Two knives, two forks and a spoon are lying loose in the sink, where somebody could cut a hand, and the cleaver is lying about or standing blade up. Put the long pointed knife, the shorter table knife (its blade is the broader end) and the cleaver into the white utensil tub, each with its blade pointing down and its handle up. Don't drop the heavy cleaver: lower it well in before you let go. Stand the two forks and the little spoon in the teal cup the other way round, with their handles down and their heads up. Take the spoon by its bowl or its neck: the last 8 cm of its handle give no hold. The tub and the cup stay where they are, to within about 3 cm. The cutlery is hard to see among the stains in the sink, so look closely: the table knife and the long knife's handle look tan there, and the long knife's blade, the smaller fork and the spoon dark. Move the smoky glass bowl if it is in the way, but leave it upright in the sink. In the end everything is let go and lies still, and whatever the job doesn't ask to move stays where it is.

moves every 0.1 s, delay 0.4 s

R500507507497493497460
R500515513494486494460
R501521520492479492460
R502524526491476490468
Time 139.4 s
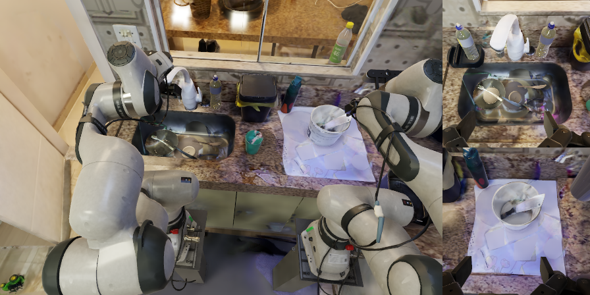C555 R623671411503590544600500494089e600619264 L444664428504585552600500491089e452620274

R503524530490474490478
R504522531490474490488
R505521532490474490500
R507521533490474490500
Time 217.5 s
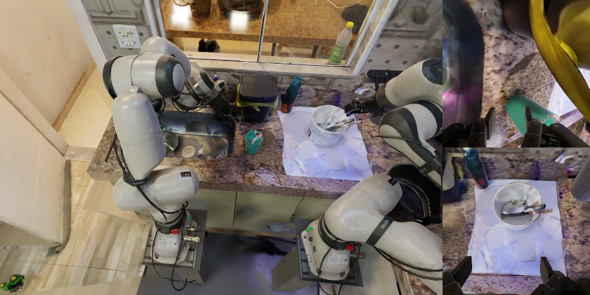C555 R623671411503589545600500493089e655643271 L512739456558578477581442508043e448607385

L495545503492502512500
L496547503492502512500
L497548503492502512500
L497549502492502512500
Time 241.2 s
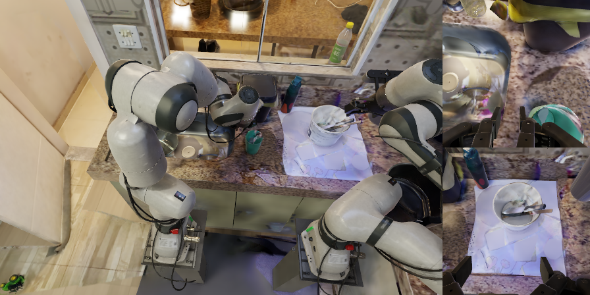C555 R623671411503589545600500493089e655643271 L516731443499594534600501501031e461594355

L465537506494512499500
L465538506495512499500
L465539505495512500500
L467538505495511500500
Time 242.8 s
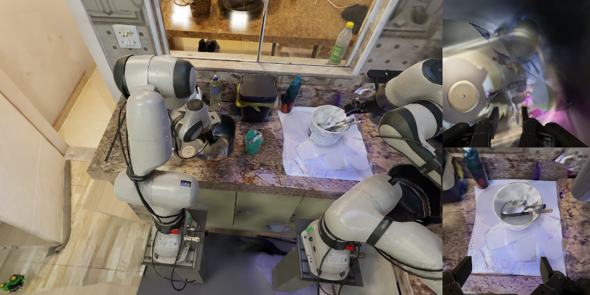C555 R623671411503589545600500493089e655643271 L477770450509598519593499463034e454611389

L485525507501507500500
L488520506501506500500
L491515505501506500500
L492511504501505500500
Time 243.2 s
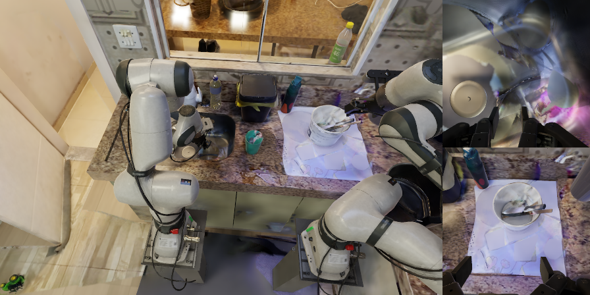C555 R623671411503589545600500493089e655643271 L469782451510598517590499456034e451619398

L492509504501505500500
L492509503500504500500
L492509503500504500500
L491509502501504500500
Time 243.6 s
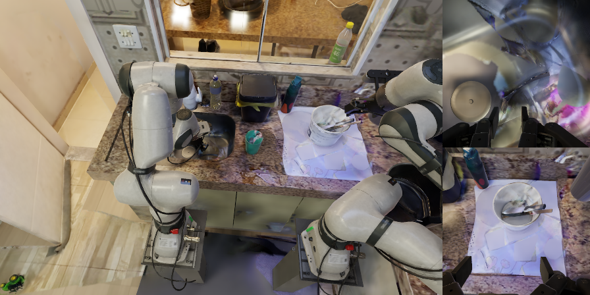C555 R623671411503589545600500493089e655643271 L466788452510598517588499452034e449625403

L493507502501504500500
L495505501501503500500
L497502501
L499501502
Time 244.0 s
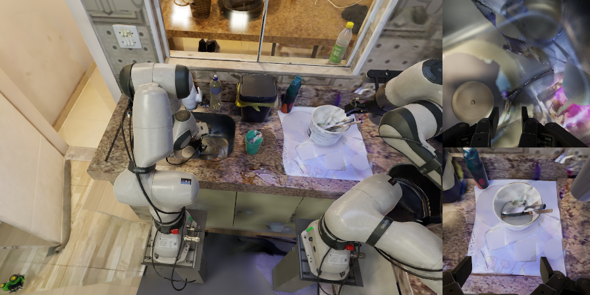C555 R623671411503589545600500493089e655643271 L464790452510598517587500450034e449627404

L499500502
L499499502
hold
hold
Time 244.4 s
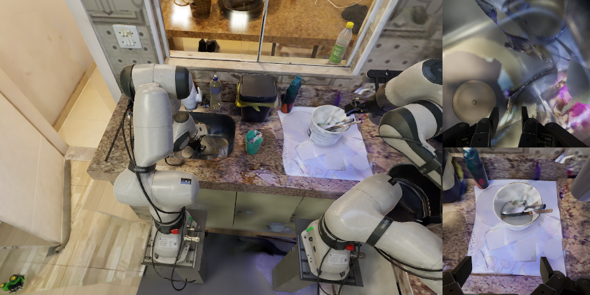C555 R623671411503589545600500493089e655643271 L463792452511598518586500450034e448629405

hold
hold
hold
hold
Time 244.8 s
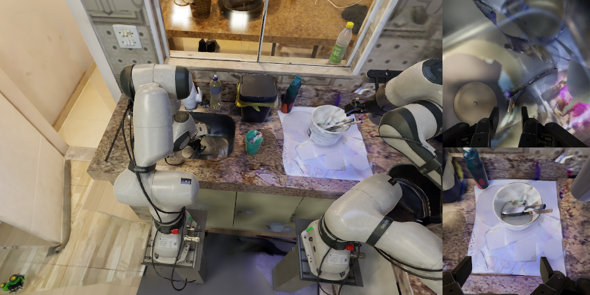C555 R623671411503589545600500493089e655643271 L463791453511598518585500448034e448629405

hold
hold
hold
hold
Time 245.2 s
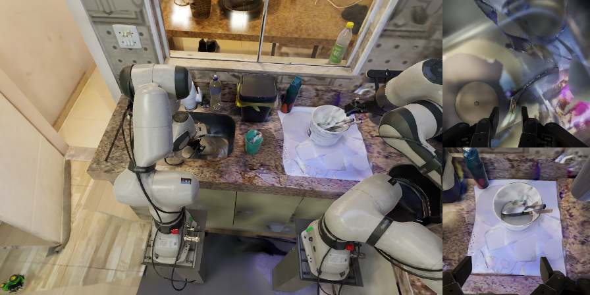C555 R623671411503589545600500493089e655643271 L462791453511598518585500448034e448629405

hold
hold
L499508499499500500500
L499515499499501500500
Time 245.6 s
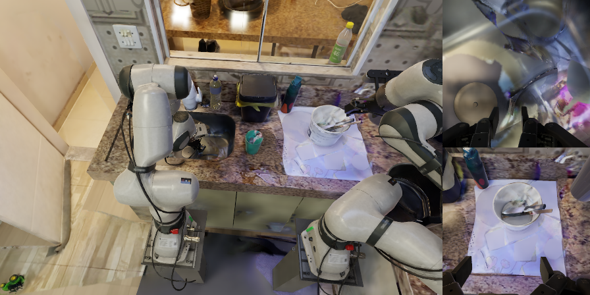C555 R623671411503589545600500493089e655643271 L463791453511598518585500448034e448629406

L499517499
L500518501
L500523503501502500500
L500528504501503500500
L499530504501503500500
L499531504501503501500
L499528505501503501500
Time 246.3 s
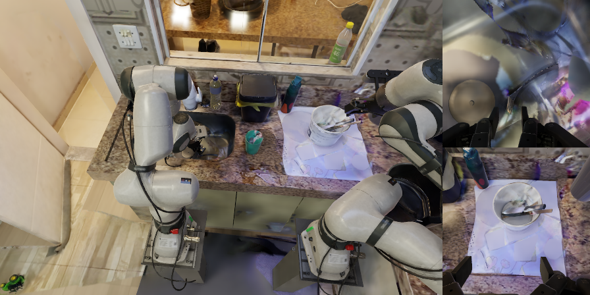C555 R623671411503589545600500493089e655643271 L462795452511598516585499447034e447632407

L499524505502503501500
L499518505502502501500
L498515505
L498511505
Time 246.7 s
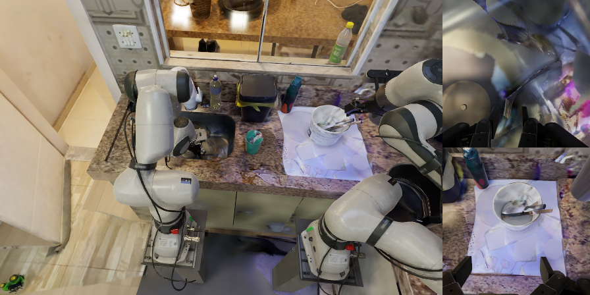C555 R623671411503589545600500493089e655643271 L463802451512598516584498445034e447638410

L498508505
L498505505
L499503504
L499502504501501502466
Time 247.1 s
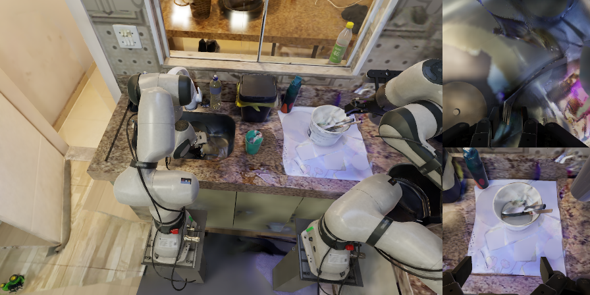C555 R623671411503589545600500493089e655643271 L463808452513598516583498444034e447644413

L499501503501501502466
L498501503501501502471
L499501502501501501481
L499501501501501501491
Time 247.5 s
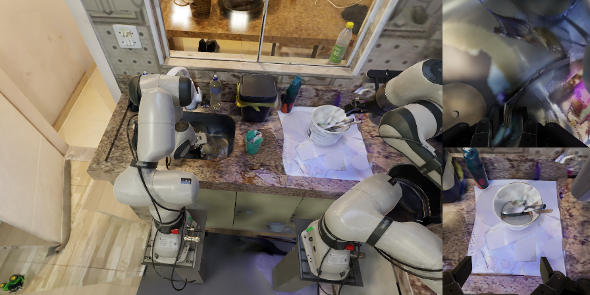C555 R623671411503589545600500493089e655643271 L463809452513598516583498444030e448645413

L499502499500500501494
L498503498499500501494
L498503497499500500494
L498503497
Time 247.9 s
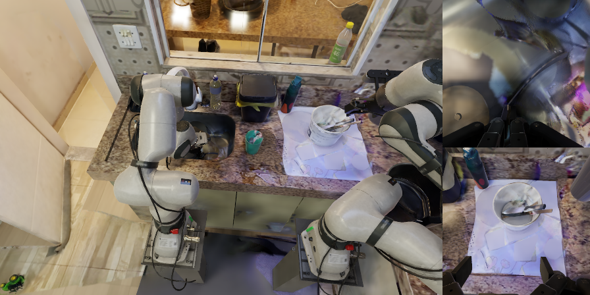C555 R623671411503589545600500493089e655643271 L463808453512598517582500443006e449645413

L498503497
L498503497
L498503497
L498497497
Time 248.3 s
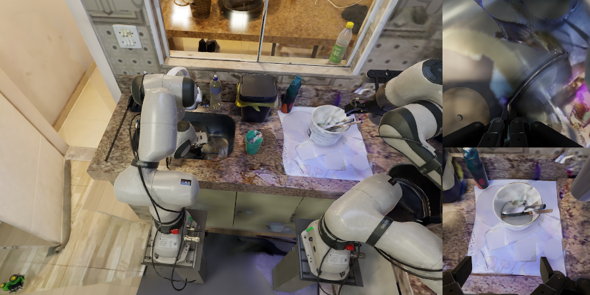C555 R623671411503589545600500493089e655643271 L463808453512598518582500443006e450645413

L499490498
L500469499
L501450498
L501439498
L500433498
L501445497
L502458495
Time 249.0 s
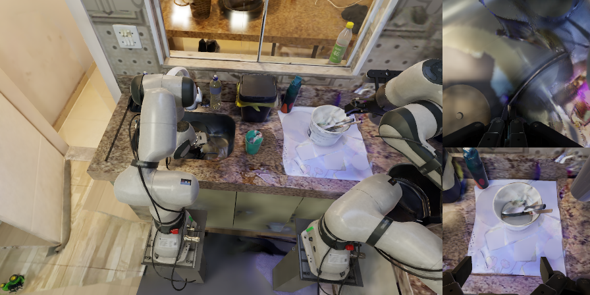C555 R623671411503589545600500493089e655643271 L462808453512598517582500443005e449644413

L503471493
L505480493
L506484495
L505484497
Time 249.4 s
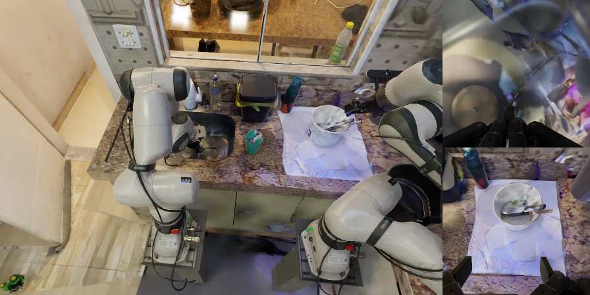C555 R623671411503589545600500493089e655643271 L461795454511598517583500444002e445634408

L504484499
L501486500
L499491500
L499496500
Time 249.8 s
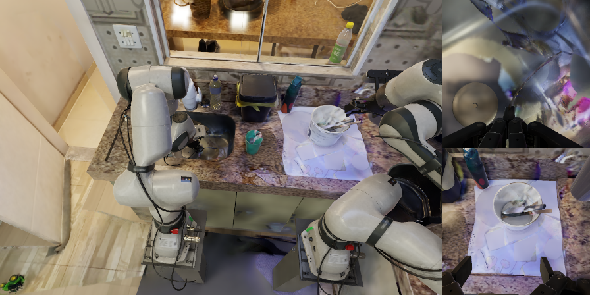C555 R623671411503589545600500493089e655643271 L462794453512598516582499443002e445631406

hold
L502503500
L502504500
L502504501
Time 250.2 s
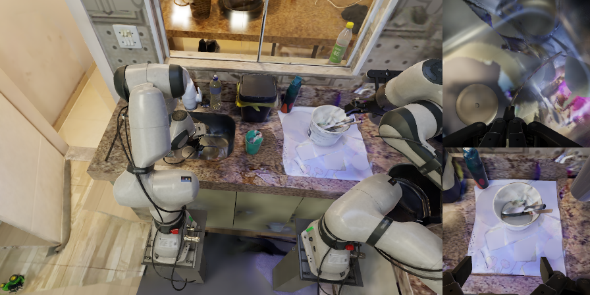C555 R623671411503589545600500493089e655643271 L462790453512598517581500442002e444628404

L501504501
L501504501
L501504501
L501503502
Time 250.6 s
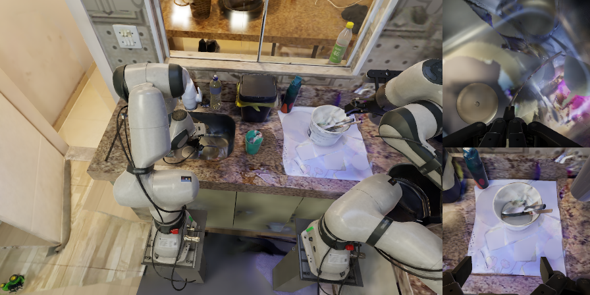C555 R623671411503589545600500493089e655643271 L462789452512598517582500442002e444627404

L501503503
L501502504
L501501504
L501501503
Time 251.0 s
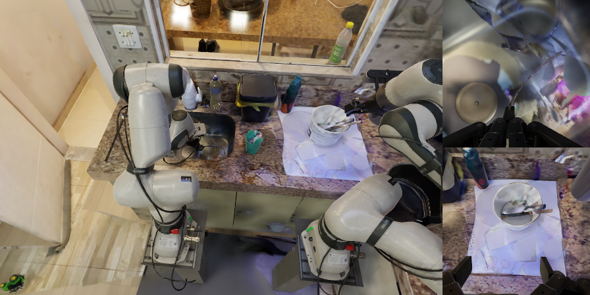C555 R623671411503589545600500493089e655643271 L462790452512598516582499443002e444627404

L501500502
hold
hold
hold
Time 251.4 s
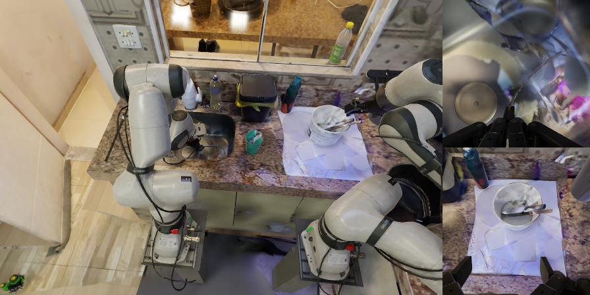C555 R623671411503589545600500493089e655643271 L462790452512598516582500443002e444628404

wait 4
L505487500499501503498
L510475500498502506498
L518453498496504512498
L524433496495506517498
L528418492495506521498
L519431488497504516498
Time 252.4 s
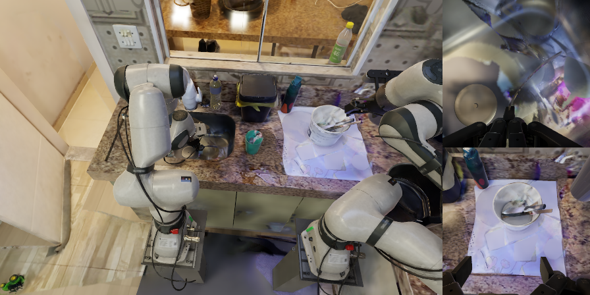C555 R623671411503589545600500493089e655643271 L463790453512598517582500442002e445627403

L517430482497503516498
L514433477497503517498
L515429474497504520498
L521423475498505521498
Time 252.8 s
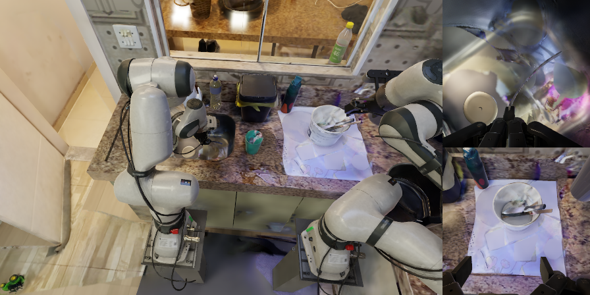C555 R623671411503589545600500493089e655643271 L471777456499599513577509437002e453616395

L525418475499506521498
L526417476499507521498
L526419478499507521498
L527422479498507521498
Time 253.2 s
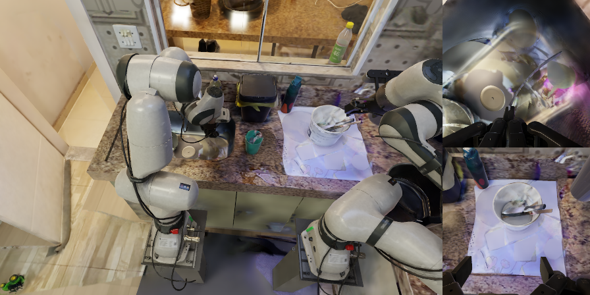C555 R623671411503589545600500493089e655643271 L478758454483598512571521432002e460604380

L529425479498507521498
L535430479497507521498
L539434479496508521498
L545444479495508521498
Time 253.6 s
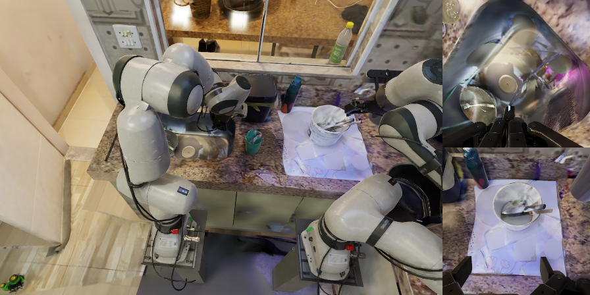C555 R623671411503589545600500493089e655643271 L488735450463592516558536427002e463597364

L550454480494509521498
L550470484493509520498
L548484487492509519498
L544494490491508517498
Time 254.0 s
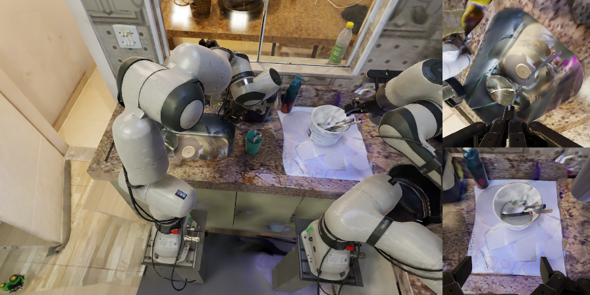C555 R623671411503589545600500493089e655643271 L502711445445581522542549424002e467596357

L540508491491507516498
L539519492491506515498
L533523492492505514498
L522533494493503510498
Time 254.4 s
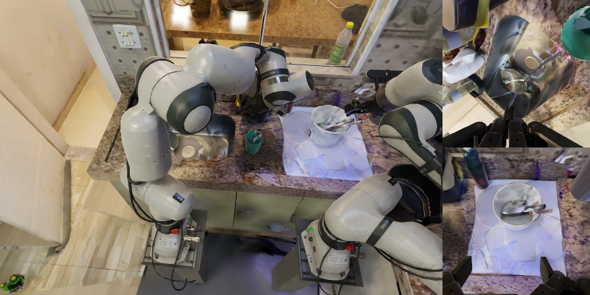C555 R623671411503589545600500493089e655643271 L517701440435571526527555421002e475599361

L511540496494501507498
L501543497495500505498
L497539498495500504498
L498536498496500502498
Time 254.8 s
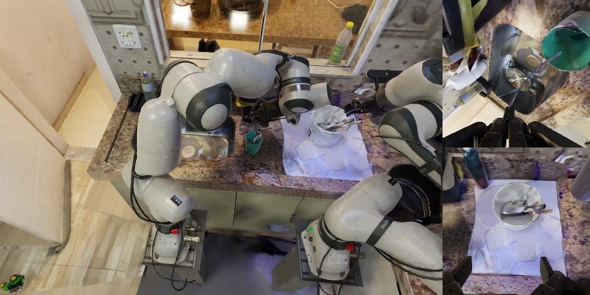C555 R623671411503589545600500493089e655643271 L528707439429564529516554418002e484606368

L499532499496500502498
L500528499496500501498
L500524499496501501498
L500519499496501501498
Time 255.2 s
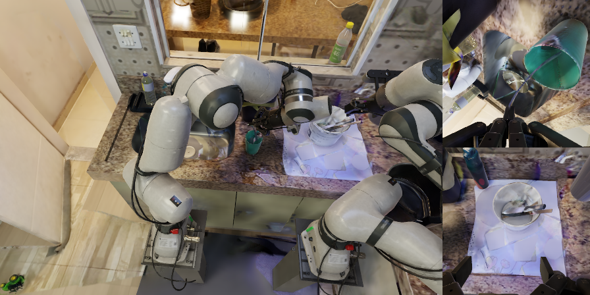C555 R623671411503589545600500493089e655643271 L528718438427563527515554417002e490611373

L500515498496501501498
L500513498496501501498
L500512498496501501498
L499511498497501502498
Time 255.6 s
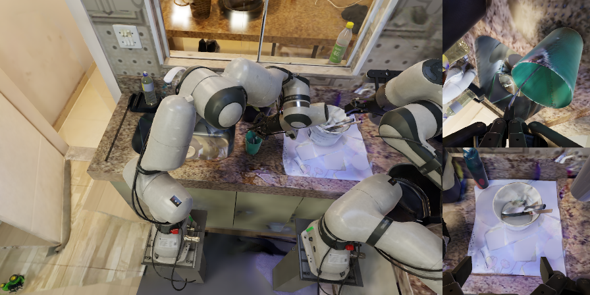C555 R623671411503589545600500493089e655643271 L528727439427563527515554417002e492615376

L499509498497501502498
L499509498497501502498
L500510498496500501498
L499508498496500501498
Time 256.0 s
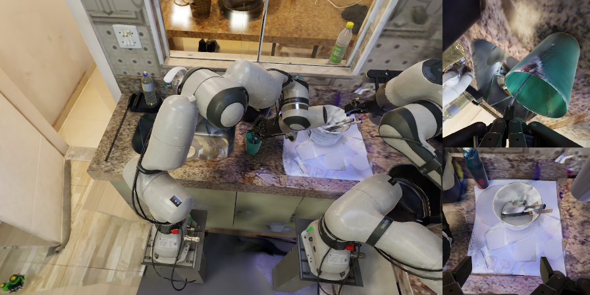C555 R623671411503589545600500493089e655643271 L529730439427563527515553417002e493616377

L499506498496501501514
L499503498496501501514
L499502497496501501511
L499501497497501501500
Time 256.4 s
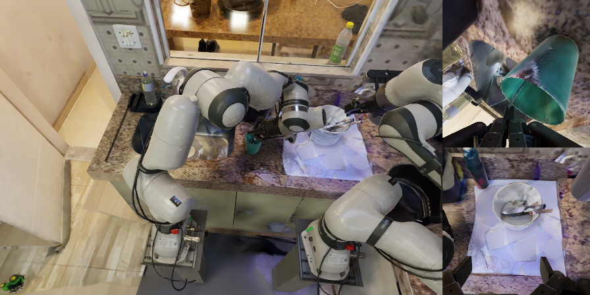C555 R623671411503589545600500493089e655643271 L528733439427563527515554417002e494617378

L499501497497501501500
L499501497497501501500
L499501497497501501500
L498501498497501501500
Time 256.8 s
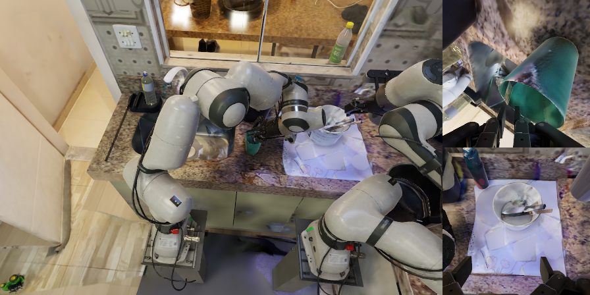C555 R623671411503589545600500493089e655643271 L529734439427563527515553417016e494618378

L498501498497500501500
L499500498
L499500498
L500500497
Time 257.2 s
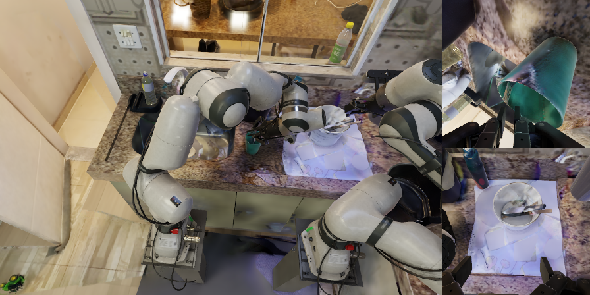C555 R623671411503589545600500493089e655643271 L529734439427563527514553416016e494618378

L501499498
hold
hold
hold
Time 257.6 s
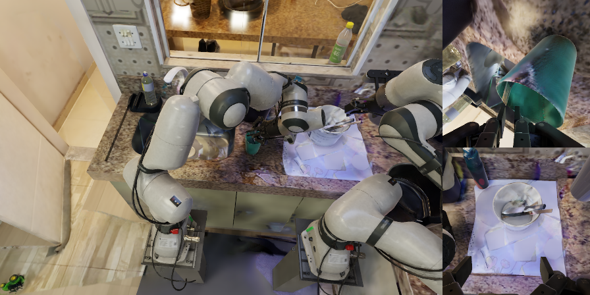C555 R623671411503589545600500493089e655643271 L528734438427563526514551415016e494618378

hold
hold
hold
L500486499
